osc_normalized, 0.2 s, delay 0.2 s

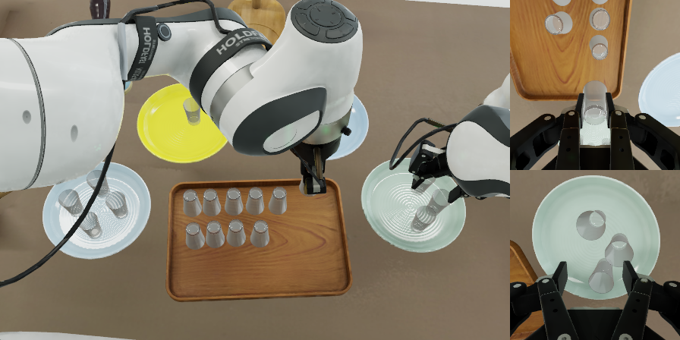R 393 -285 90, 2 17 -99, -26 -95 -17, 62. L 380 -76 127, 2 -7 -100, 99 11 1, 27. Camera -16 3 850, 49 1 -87, 6 -100 2

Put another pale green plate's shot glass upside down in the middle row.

[0.001, 0.000, 0.002, 0.001, 0.003, -0.004, -0.41, -0.002, -0.001, -0.001, -0.009, 0.003, 0.001, 1.00]
